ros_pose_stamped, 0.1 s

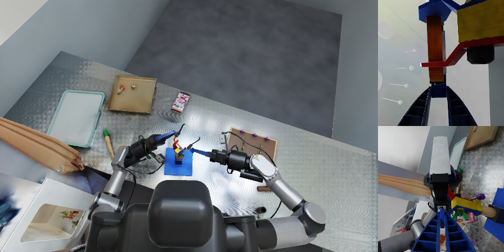R 348 -76 257, 31 94 -17, 31 -26 -91, 6. L 440 32 255, 31 -86 42, 35 -30 -89, 21. Camera 30 -36 1193, 43 -1 -90, 1 -100 2
right_pose: {position: {x: 0.3477, y: -0.0758, z: 0.2569}, orientation: {x: -0.763, y: -0.026, z: -0.223, w: 0.606}}
right_gripper: {position: 0.0057}
left_pose: {position: {x: 0.4401, y: 0.0325, z: 0.2550}, orientation: {x: -0.032, y: 0.540, z: -0.807, w: 0.238}}
left_gripper: {position: 0.0213}

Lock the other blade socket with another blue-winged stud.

right_pose: {position: {x: 0.3512, y: -0.0731, z: 0.2569}, orientation: {x: -0.764, y: -0.026, z: -0.224, w: 0.605}}
right_gripper: {position: 0.0000}
left_pose: {position: {x: 0.4401, y: 0.0325, z: 0.2550}, orientation: {x: -0.033, y: 0.540, z: -0.806, w: 0.239}}
left_gripper: {position: 0.0000}
